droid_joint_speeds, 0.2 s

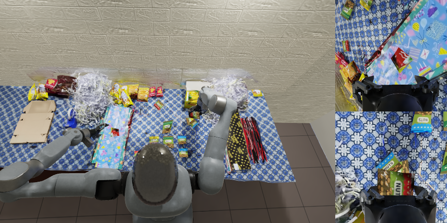R joints 39 74 -141 63 -19 46 9, 562 -285 77, -3 17 -98, 4 98 17, 86. L joints 57 16 18 -110 25 -19 9, 420 402 161, 49 -33 -81, -50 65 -57, 101. Camera -90 -27 1339, 48 -3 -88, -4 -100 1

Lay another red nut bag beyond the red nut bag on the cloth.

[0.25, 0.07, 0.01, 0.55, 0.77, -0.41, -0.57, 0.17, 0.00, 0.00, 0.00, 0.00, 0.00, 0.00, 0.00, 0.00]
